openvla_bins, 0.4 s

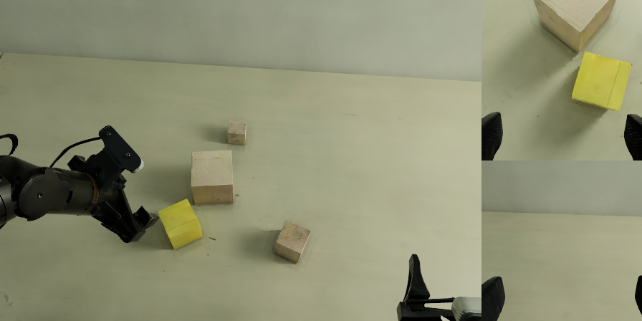R 286 144 508, 14 -69 71, 99 6 -13, 100. L -178 63 626, 30 16 94, 69 65 -33, 94. Camera 702, 0 -55 -83

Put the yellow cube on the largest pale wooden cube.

128 128 128 128 128 128 255 146 129 139 115 134 150 237
